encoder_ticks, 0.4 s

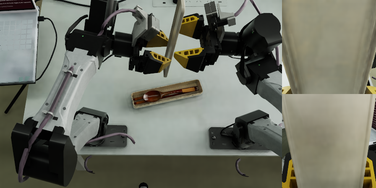R joints 21 52 28 33 -68 21, 167 3 297, 0 100 6, 98 2 -22, 81. L joints -13 55 45 -39 74 36, 161 29 257, -4 -98 -21, -98 -1 20, 56. Camera -186 87 851, 36 0 -93, 2 -100 1
2290,2641,2365,2423,1270,2282,81,1898,2678,2564,1606,2892,2458,56

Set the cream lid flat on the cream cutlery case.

2319,2651,2379,2425,1325,2269,82,1898,2678,2564,1606,2892,2458,45
